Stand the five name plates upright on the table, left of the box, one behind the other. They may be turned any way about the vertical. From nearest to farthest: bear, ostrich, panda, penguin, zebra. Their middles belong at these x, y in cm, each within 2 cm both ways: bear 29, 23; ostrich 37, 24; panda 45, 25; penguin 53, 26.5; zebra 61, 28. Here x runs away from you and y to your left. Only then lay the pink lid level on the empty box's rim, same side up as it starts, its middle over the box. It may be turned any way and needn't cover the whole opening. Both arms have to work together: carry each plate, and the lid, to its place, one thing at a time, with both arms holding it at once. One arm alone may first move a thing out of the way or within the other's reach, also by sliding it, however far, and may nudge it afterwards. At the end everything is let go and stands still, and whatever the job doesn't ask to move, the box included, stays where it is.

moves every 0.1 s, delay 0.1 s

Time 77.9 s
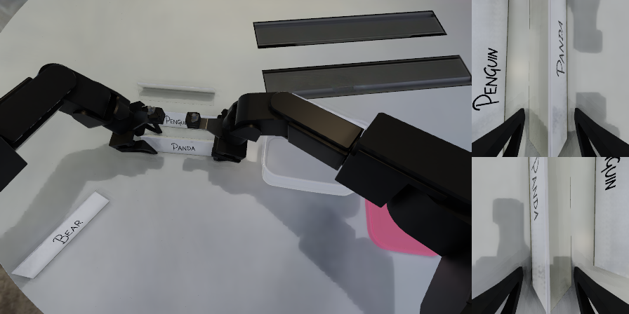C567 R491638313461592503510501599056e571571271 L454638317546589496492500400054e406561261

R499471500 L502480499
R499451504 L501468500
R503442508 L499461501
R518447523502504502500 L503464488502502500500
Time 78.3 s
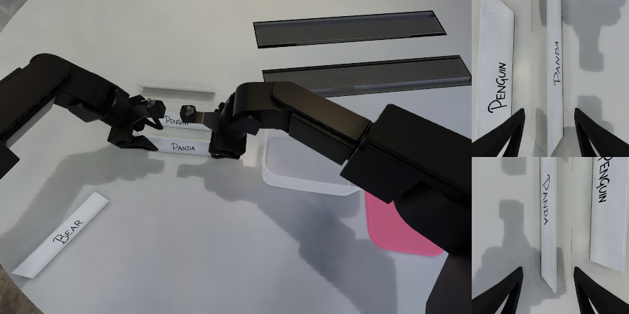C567 R490628312462592502509502600056e572567272 L456629316547588495491499400054e405557260

R531457536502506503500 L510469475502504500500
R545474550502511503500 L518479459501507499515
R553483557501514503500 L524487453501508498515
R556490554500514501500 L526491447500509498509
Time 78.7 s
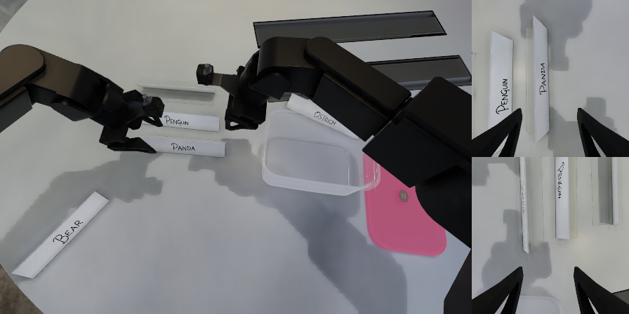C567 R501614324460591505513500599056e575559271 L461618308548588497489502401064e400549255

R557491552501514500500 L526492446500508498500
R560492542500515496500 L527490447501507497500
R562495534499515491500 L526490447501507497500
R561499517496513487500 L524491449500506498500
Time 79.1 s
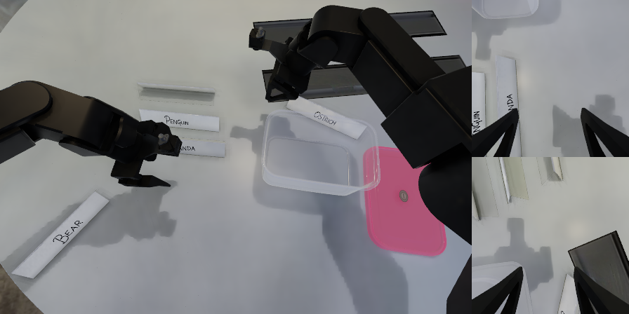C567 R524613341465593511530500595056e575557271 L471615290550586495482505402069e394546250

R563505506494515484500 L523491453500505498500
R551514500495511487500 L520495460501505498500
R545521498496508490500 L516498464501504498500
R527526499497505493500 L510505475
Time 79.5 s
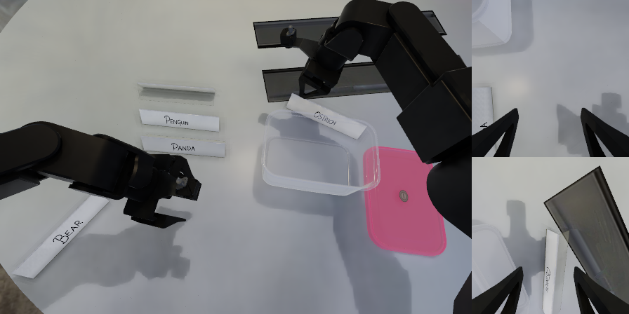C567 R544616343485599509543499590056e576557270 L481613274552585493478506403069e392546248

R516530498498503497500 L506511481
R508523498498502499500 L502510491
R505511498e497502501 L500506494
R504502500 L499502498
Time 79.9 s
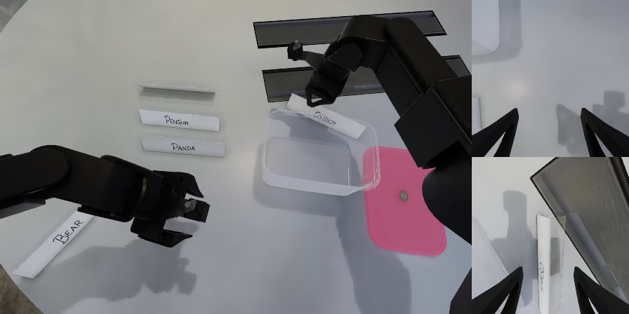C567 R550625342490599507546499589056e576559270 L483615269553585493476507403069e391547248

R503500500 L499502499
R501497502 L499502499
R500497502 L499502499
R501497502 L499502499
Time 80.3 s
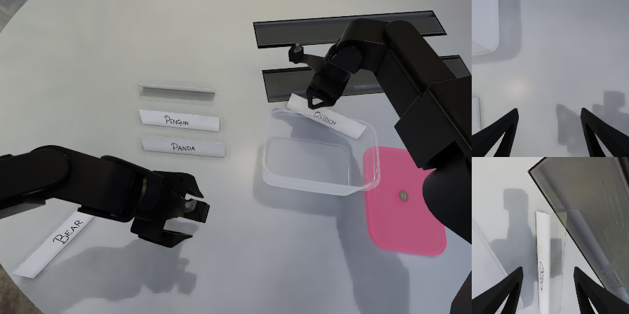C567 R551626342491599506547499588056e576560271 L483615269553585493476507403069e391547248

R500497501 L499502499
hold
hold
hold
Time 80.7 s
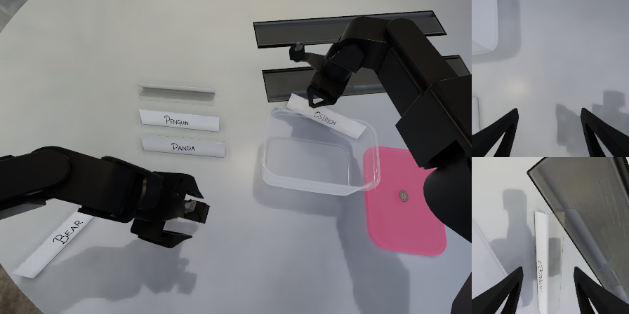C567 R551625342491599506547499588056e576559271 L483616268553585493476506403069e391547248

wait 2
R498510501
R497519501
R498525500499500498475
R497529497498499498475
R499525496498500499486
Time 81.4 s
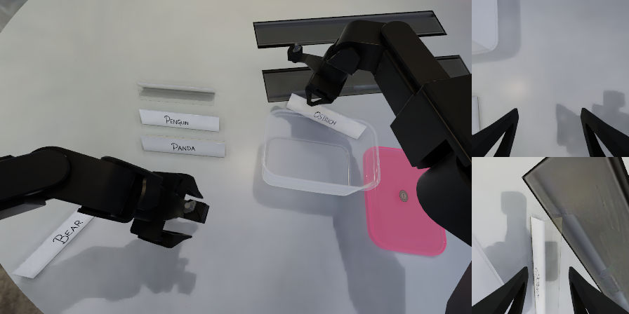C567 R550628344490599508547497588037e574560271 L483616268553585493476506403069e391547248

R501517496
R502511498
R502509497
R502509497498500498471
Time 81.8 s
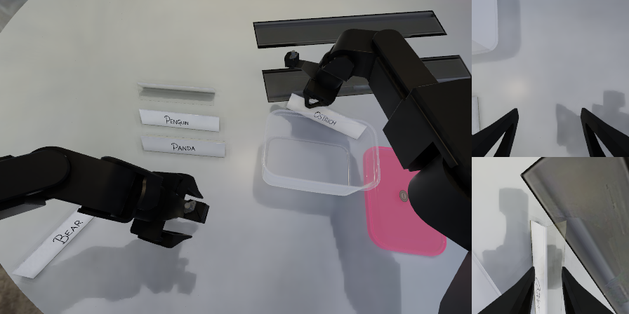C567 R549632344490599508547498588029e572562272 L483616268553585493476506403069e391547248

R500509496498499499471
R499509497499500499485
R499509497499500499493
R501509496498499499494
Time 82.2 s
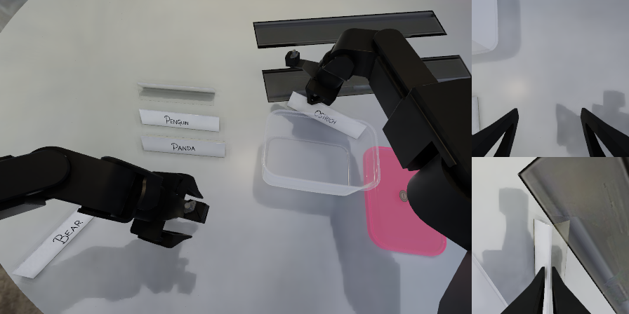C567 R550632344490599508548498588007e572562272 L483616268553585493476506403069e391547248

R501509496498499499494
R500507497
R500504497
R499501497
